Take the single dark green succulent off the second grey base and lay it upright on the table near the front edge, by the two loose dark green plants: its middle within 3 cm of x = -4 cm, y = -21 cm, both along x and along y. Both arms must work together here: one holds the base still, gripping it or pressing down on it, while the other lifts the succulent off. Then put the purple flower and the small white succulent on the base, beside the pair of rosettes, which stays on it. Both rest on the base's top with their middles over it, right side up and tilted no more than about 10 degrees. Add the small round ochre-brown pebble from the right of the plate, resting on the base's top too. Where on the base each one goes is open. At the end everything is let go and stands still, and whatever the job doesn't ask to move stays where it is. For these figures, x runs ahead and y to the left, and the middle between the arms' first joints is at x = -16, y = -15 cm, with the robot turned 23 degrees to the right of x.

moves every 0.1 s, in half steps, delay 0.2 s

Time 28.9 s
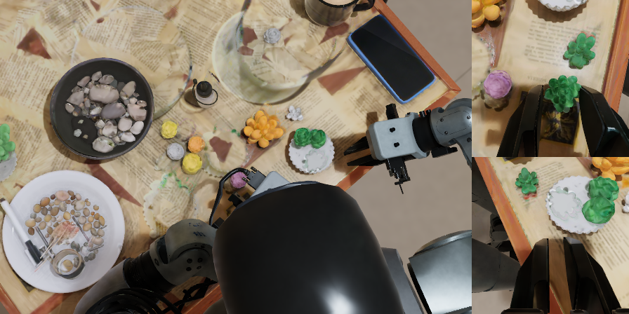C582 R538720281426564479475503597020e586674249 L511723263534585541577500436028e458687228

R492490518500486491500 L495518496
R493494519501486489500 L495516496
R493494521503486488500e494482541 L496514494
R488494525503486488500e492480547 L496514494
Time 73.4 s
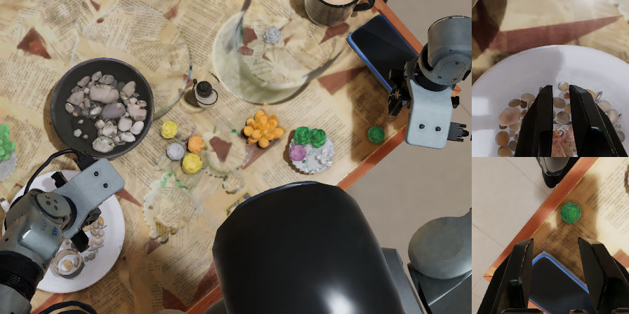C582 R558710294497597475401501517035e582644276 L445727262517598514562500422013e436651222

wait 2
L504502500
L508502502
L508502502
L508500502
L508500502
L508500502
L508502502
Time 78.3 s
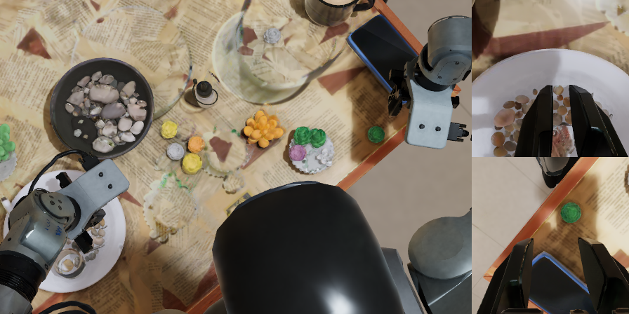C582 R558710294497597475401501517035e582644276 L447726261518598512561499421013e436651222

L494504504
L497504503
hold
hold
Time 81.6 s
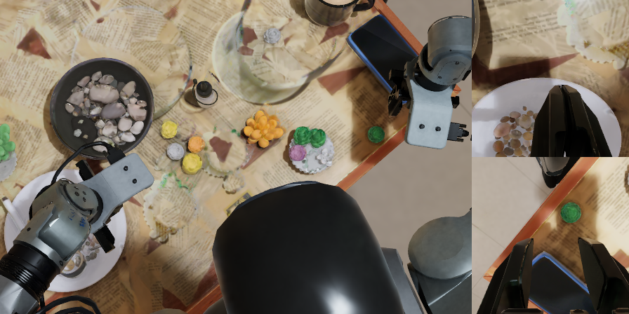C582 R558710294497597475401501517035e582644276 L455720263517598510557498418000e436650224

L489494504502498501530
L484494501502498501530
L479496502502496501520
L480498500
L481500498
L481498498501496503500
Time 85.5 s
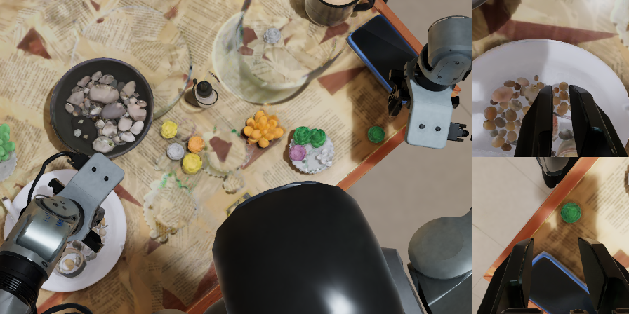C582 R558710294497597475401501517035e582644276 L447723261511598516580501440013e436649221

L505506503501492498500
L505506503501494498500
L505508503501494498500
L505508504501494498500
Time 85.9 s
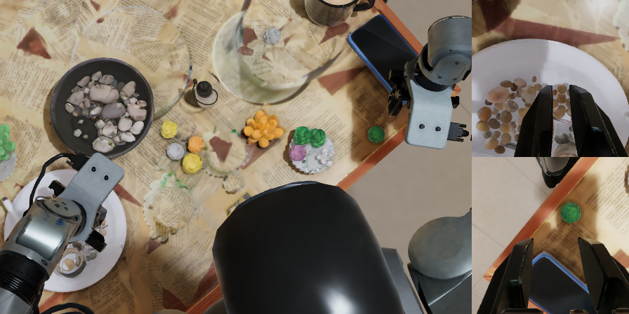C582 R558710294497597475401501517035e582644276 L447724261510598517582501443013e436650221

L505506504501494498500
L505504503
L507500503
L507500503
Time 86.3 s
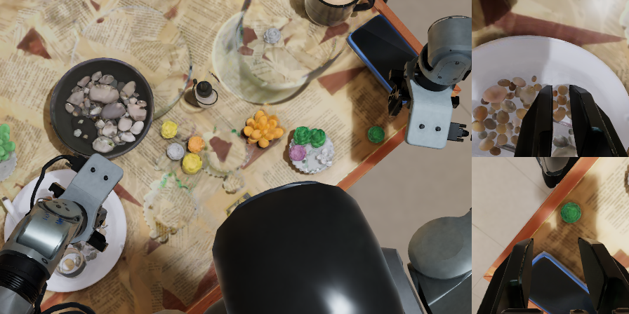C582 R558710294497597475401501517035e582644276 L447725261509598517584501446013e436651221

L507500503
L507500503
L505498503
L504498502
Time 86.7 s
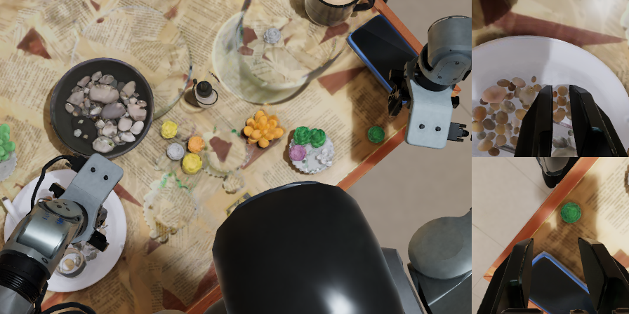C582 R558710294497597475401501517035e582644276 L447726261509598517585501447013e436651221

hold
hold
hold
L500504500
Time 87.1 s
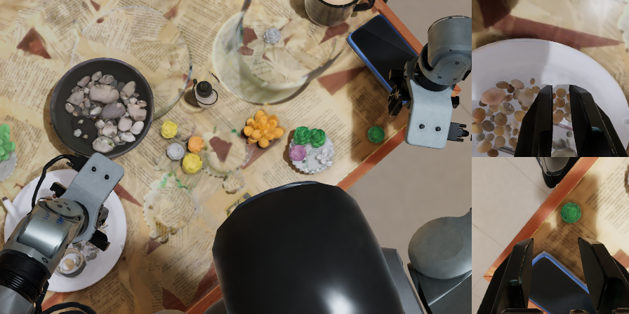C582 R558710294497597475401501517035e582644276 L448725261510598517585501447013e436651221

L500506500
L498506499
L500508496
L499508493
L502508492
L501508489
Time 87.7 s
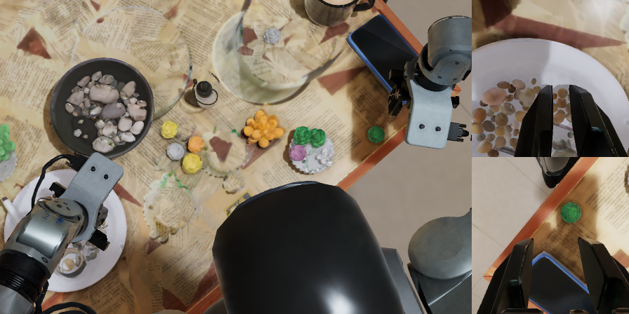C582 R558710294497597475401501517035e582644276 L447726261510598518585501447013e436651221

L500508487
L500508487
L501506489
L501506489
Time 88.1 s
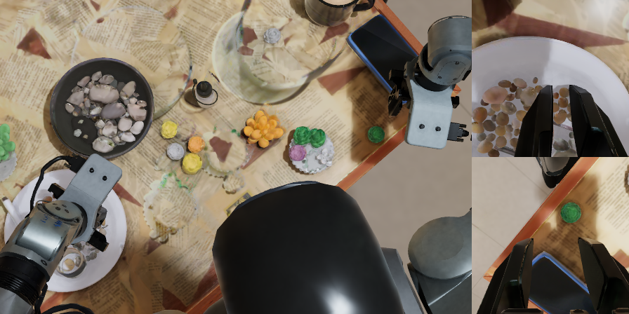C582 R558710294497597475401501517035e582644276 L447726261510598519585502447013e436651221

L501506489
L501506489
L502506492
L503504493
L503504495
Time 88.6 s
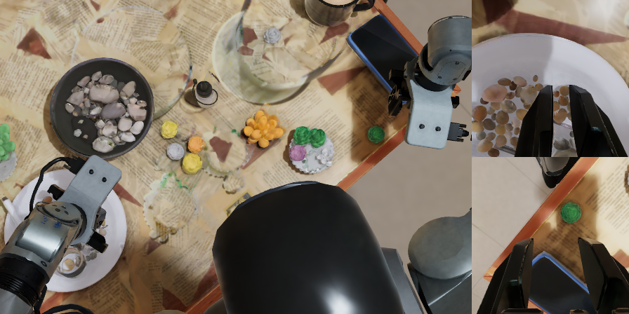C582 R558710294497597475401501517035e582644276 L446726261509598519585502447013e436651221

L503504495
L503502495
L504502495
L504502495
L503502497
L503502497
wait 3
L500502500
L498502504
L497502505
L497500505
L497500505
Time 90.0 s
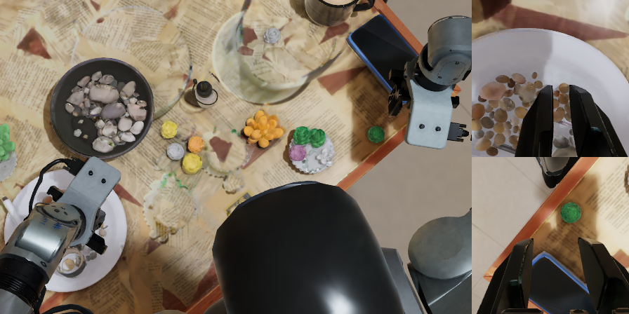C582 R558710294497597475401501517035e582644276 L446727260510598517585501447013e436651221

L499500506
L499500506
L499500506
L499500506
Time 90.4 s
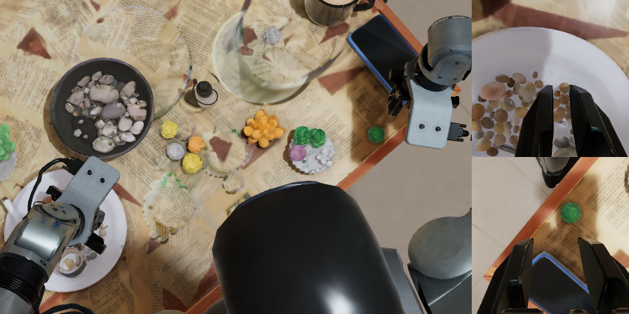C582 R558710294497597475401501517035e582644276 L446727260510598517585500447013e436651221

L499500506
L499500506
L499500506
L499500506
L499500506
L499500506
L499500506
L499500506
L501498507
L503498508
L503498508
L503498508
L503498508
L500498509
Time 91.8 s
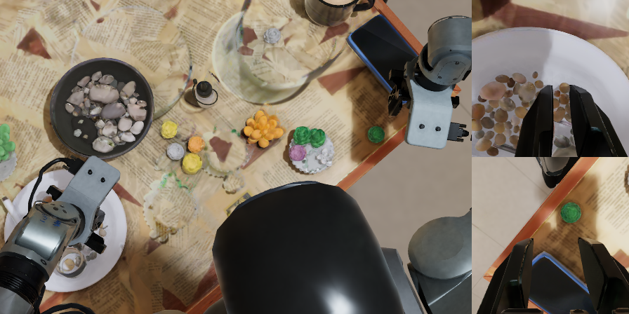C582 R558710294497597475401501517035e582644276 L446727260510598516585500447013e436651221

L501498507
L500498509
L500498509
L500498509
L502498510
L501498507
L501498507
L502498510
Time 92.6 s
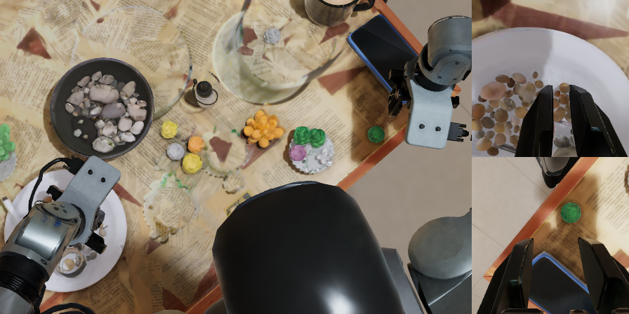C582 R558710294497597475401501517035e582644276 L446727260509598516585501447013e436651221

L500498509
L501496507
L502494505
L501494507
L501494507
L499494506
L499494506
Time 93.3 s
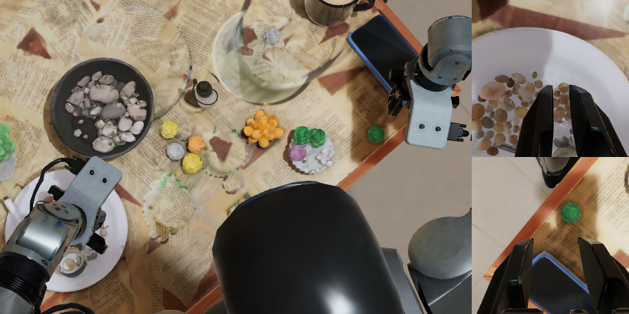C582 R558710294497597475401501517035e582644276 L446727260510598516584501446013e436651221

L498494508
L497494507
L497496507
L495496506
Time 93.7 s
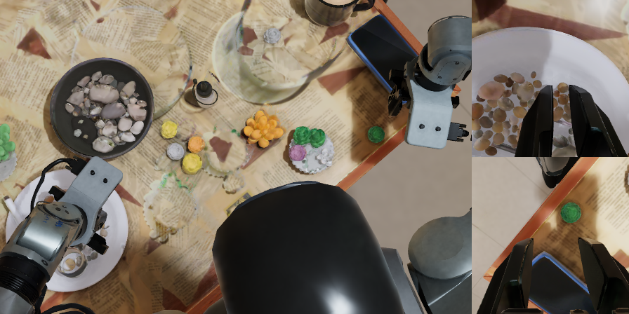C582 R558710294497597475401501517035e582644276 L447726260510598516585500447013e436651221

L495496506
L495496506
L497498503
hold
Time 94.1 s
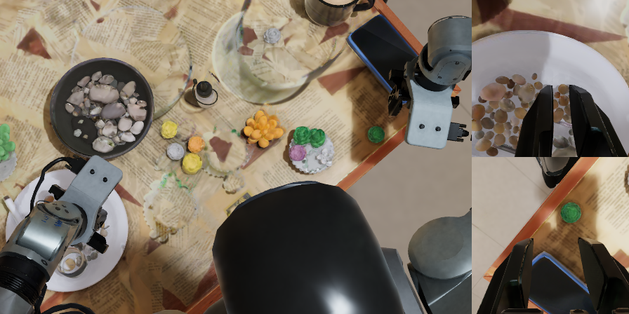C582 R558710294497597475401501517035e582644276 L447726260510598517585500447013e436651221

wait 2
L500500496500508500500
L503500495500518500500
L503502493500522500500
L506506492498522499500
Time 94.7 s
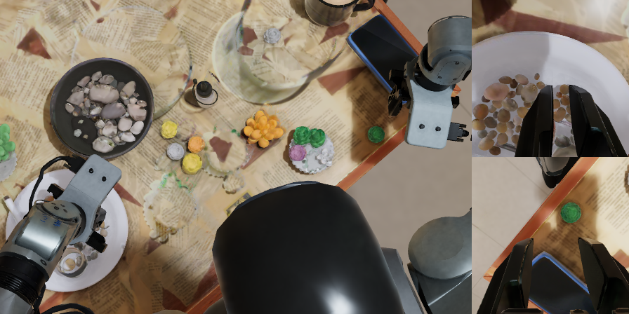C582 R558710294497597475401501517035e582644276 L447726261510598517584501445013e436651221

L504508495500522500500
L503508497500516500500
L503506497500508500500
L503504497
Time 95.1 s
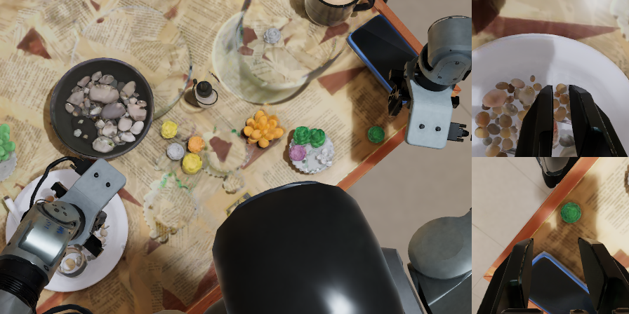C582 R558710294497597475401501517035e582644276 L447726260513598516576501435013e436650221

L504504495
L504504495
L503504497
L503504497
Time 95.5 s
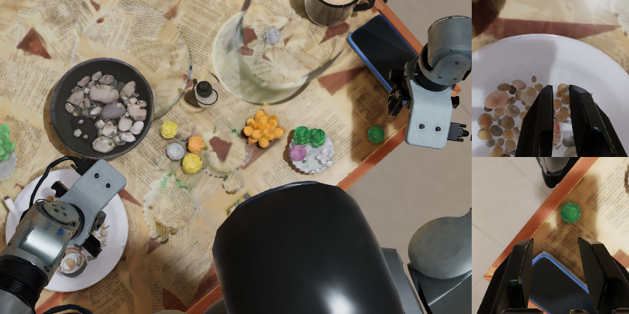C582 R558710294497597475401501517035e582644276 L447726260513598516575501434013e436651220

hold
hold
hold
hold
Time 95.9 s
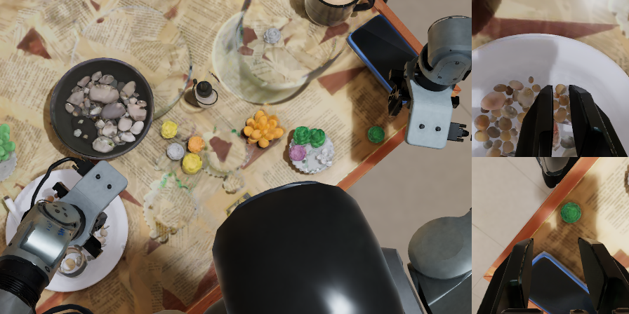C582 R558710294497597475401501517035e582644276 L447727260513598516575501434013e436651221

L502500501500516500500
L502500501500534500500
L502500501498528499488
L500500500500514500488
L500500500500502500494
L500500500500500500494
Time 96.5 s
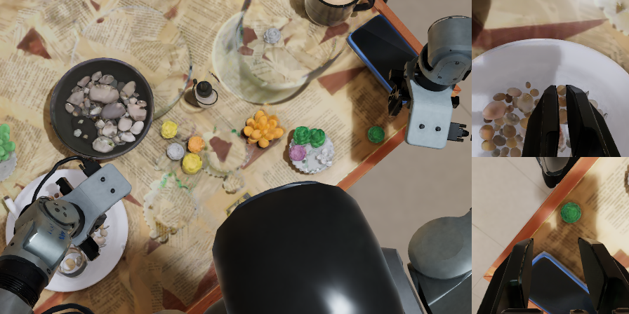C582 R558710294497597475401501517035e582644276 L447727259516598513565500424007e436651221

L499500502500500500494
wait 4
L500494500
L500490500
L502480501
L499472502
L511472505502502501494
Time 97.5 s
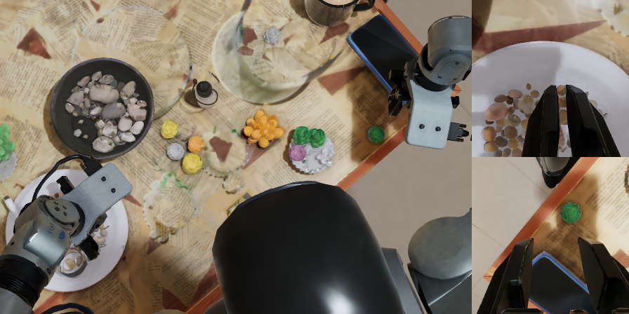C582 R558710294497597475401501517035e582644276 L448726260516598513564500423007e436650221

L522476506
L528480506502504501494
L525480507
L525480507501504503494
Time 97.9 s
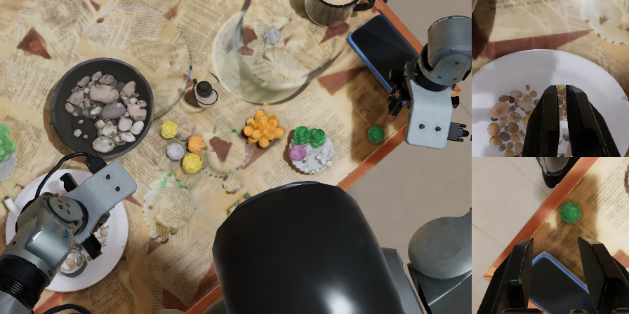C582 R558710294497597475401501517035e582644276 L450722260516598513562500422007e436649221

L521484507
L523488506502504501494
L527492508502504501494
L533492509503506499494
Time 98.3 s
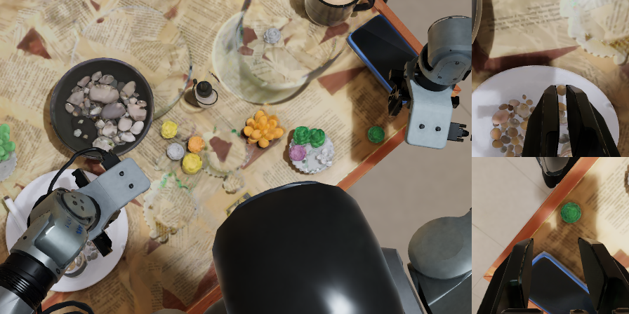C582 R558710294497597475401501517035e582644276 L454720261515598513560502420007e436649222

L532490508502506501494
L532490508502506501494
L532490508
L532490508500504500494
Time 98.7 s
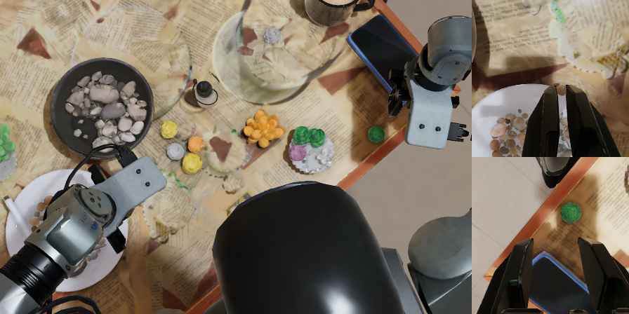C582 R558710294497597475401501517035e582644276 L460719263515598513557503418007e436650225

L525490507500504500494
L525492507500506500494
L528494506
L532492508502506501494
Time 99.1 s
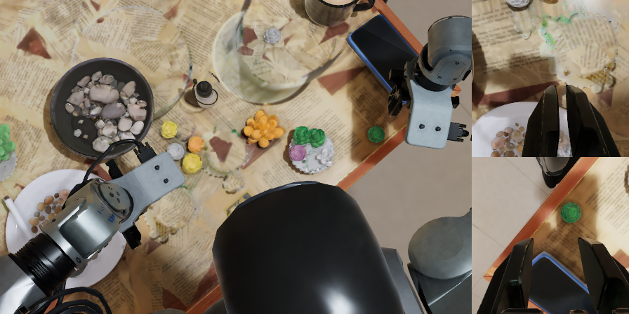C582 R558710294497597475401501517035e582644276 L465718264515598513554502416007e437652228

L532492508
L530492507502506501494e510522522
L530492507500506500494
L529492509502506501494
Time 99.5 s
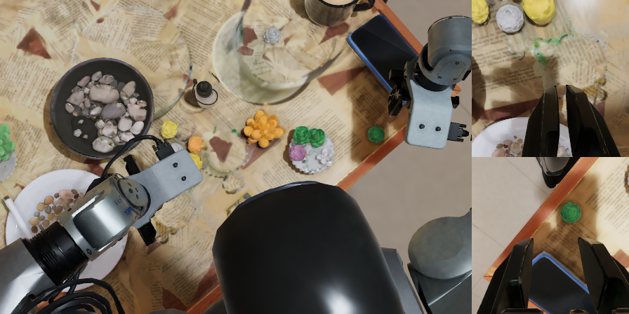C582 R558710294497597475401501517035e582644276 L471717265516598513551503414007e438655233

L524492511
L524492509500504500494
L526492510500504500494
L529492509499504502494
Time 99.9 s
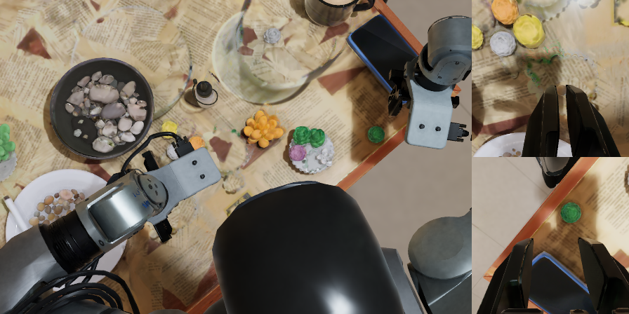C582 R558710294497597475401501517035e582644276 L476717266516598512548503412007e440659237

L527492508499504502494e515496534
L527492508499504502494e515490534
L530496503497506501494
L534500498495506497494
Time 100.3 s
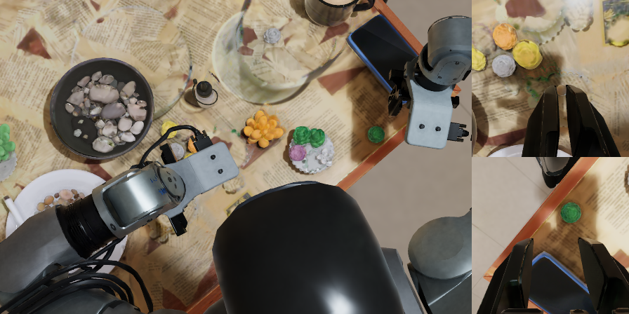C582 R558710294497597475401501517035e582644276 L481715269516598513545504411007e443661242

L523496502
L523494506498504499494
L529492509e517482530
L530492512500506500494e520476533
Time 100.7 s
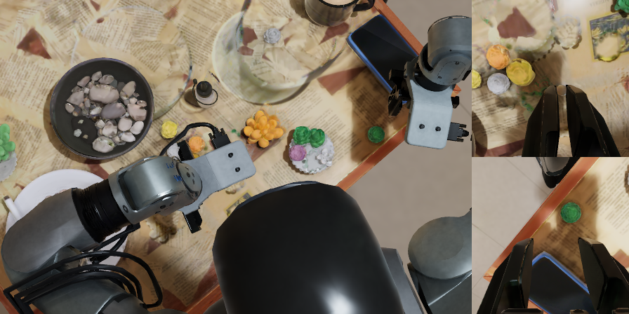C582 R558710294497597475401501517035e582644276 L487716269517598510542502409007e447661248

L531498504496506500494
L533500500496506500494
L531496505
L528494506498504499494e523478526
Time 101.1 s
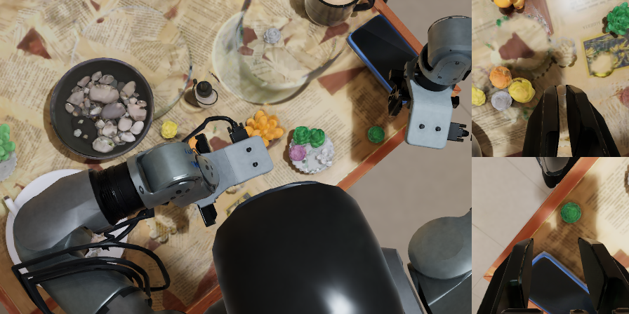C582 R558710294497597475401501517035e582644276 L493715271518598509538502407007e451658253

L525494507e518472524
L526496505498504499494
L533498500496506498494
L532496506498506499494
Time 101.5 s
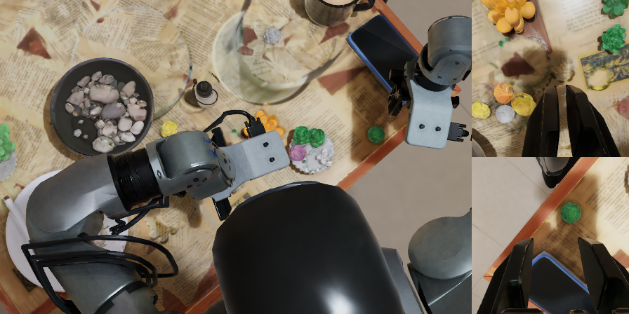C582 R558710294497597475401501517035e582644276 L497714272517598509535502407007e454656257

L531494510500506500494
L531494510500506500494
L531494510e528482520
L529494509500504500494e528480520
